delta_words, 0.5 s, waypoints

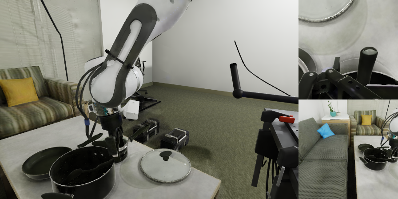R -107 368 530, 19 98 0, 1 0 -100, 89. Camera 516, 0 29 96, 100 0 0

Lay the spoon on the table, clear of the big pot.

R left 3 down 16 away 2 tipleft 1
